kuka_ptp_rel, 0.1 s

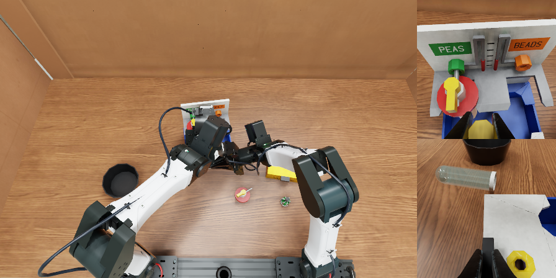R joints 22 117 62 -6 -63 -59, 320 36 79, -12 91 -40, 99 13 0, 9. L joints -36 89 63 -18 -29 -24, 391 72 205, 79 2 -61, 3 -100 0, 17. Camera -18 47 923, 46 1 -89, 1 -100 -1

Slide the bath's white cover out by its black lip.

R: PTP_REL {A1 0.08, A2 -0.18, A3 -0.59, A4 0.33, A5 -0.03, A6 0.06}
R: GRIP(4.5)
L: GRIP(2.6)
